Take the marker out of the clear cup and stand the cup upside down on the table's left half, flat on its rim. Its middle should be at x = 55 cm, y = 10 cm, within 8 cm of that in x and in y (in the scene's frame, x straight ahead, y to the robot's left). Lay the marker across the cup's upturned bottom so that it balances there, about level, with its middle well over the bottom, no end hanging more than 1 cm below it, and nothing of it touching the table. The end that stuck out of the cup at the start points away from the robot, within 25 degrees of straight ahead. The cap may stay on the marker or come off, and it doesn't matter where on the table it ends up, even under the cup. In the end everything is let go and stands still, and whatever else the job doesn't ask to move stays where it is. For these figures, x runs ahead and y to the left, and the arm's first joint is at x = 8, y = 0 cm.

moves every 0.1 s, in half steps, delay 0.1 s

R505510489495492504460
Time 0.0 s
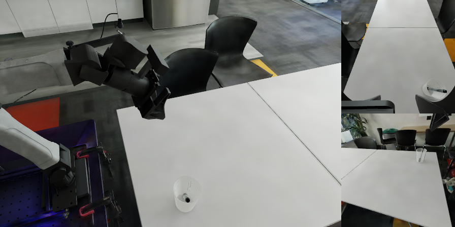C545 R494612369573565523532498405074

R513520477489484509460
R523538460478470519466
R527558446467458526488
R523576438460446533508
R516586434457440538500
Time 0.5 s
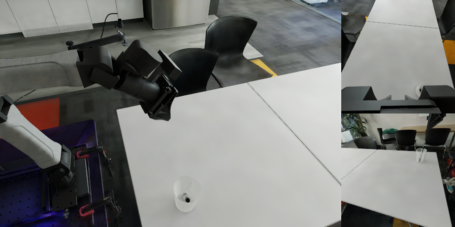C545 R501617361566572523543489411028

R514584434457434541500
R515582433457432541500
R512580430457432541500
R508580428457432541500
R508578425457434541500
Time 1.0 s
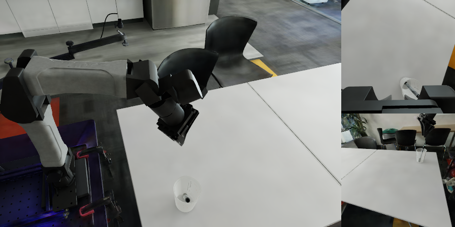C545 R508631347540589521574481436027

R510576422456436543500
R510572422457438541500
R508568421458442539500
R501560428462448537500
R500554432466454532500
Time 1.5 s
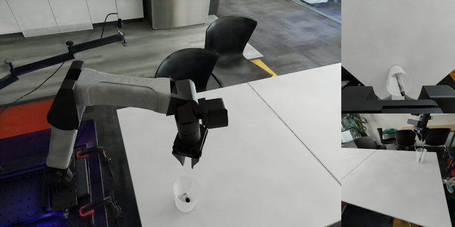C545 R514643334517598508594486469027

R500544444471462528500
R500540451475468526500
R497532462482474522500
R494528469486480520500
R489522478491488516500
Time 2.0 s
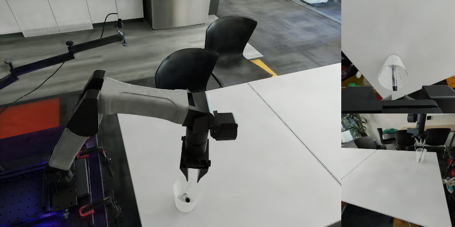C545 R516649327507600497599492489027

R487518484494492513500
R486518488497496512500
R487518491497498512500
R487518491497498512500
R487518491498498511500
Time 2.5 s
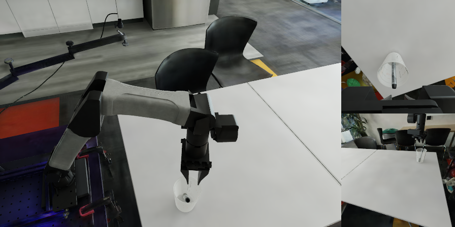C545 R516649326506600495599494492027

R488518492499498509500
R492512494500500507500
R492508497
R494506501
hold
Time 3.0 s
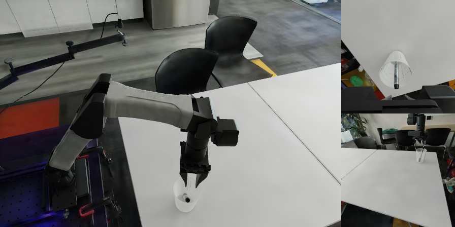C545 R514651324501600494600498492027

hold
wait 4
R498522499498500499500
R498544496497498498500
R495570494
R498580492
